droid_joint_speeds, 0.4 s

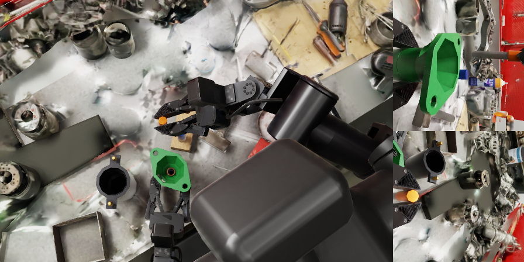R joints 3 -24 26 -140 9 59 47, 343 20 225, 32 73 -60, 91 -41 -1, 20. L joints 30 20 -25 -84 -1 -32 -1, 260 51 51, 81 -53 -26, -54 -84 0, 50. Camera 99 71 1203, 19 -11 -98, -49 -87 0

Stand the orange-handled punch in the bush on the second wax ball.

[-0.08, -0.14, 0.28, -0.25, 0.05, 0.20, 0.12, 0.88, 0.00, 0.00, 0.00, 0.00, 0.00, 0.00, 0.00, 0.93]
